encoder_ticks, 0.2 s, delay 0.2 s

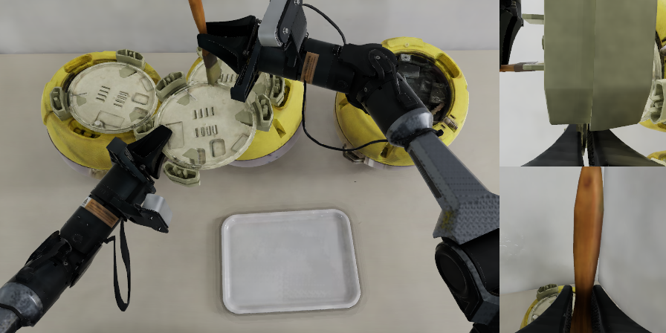R joints 24 108 -97 -83 -49 82, 417 67 407, 31 95 0, 95 -31 -1, 15. L joints -14 68 -23 27 -45 69, 323 147 291, 85 -53 1, 1 0 -100, 4. Camera -3 -11 863, 44 4 -90, 2 -100 -4
2320,3273,940,1109,1487,2977,15,1888,2823,1785,2359,1530,2829,4

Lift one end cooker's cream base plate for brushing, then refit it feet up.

2319,3269,936,1115,1497,2969,0,1892,2824,1784,2367,1535,2827,0
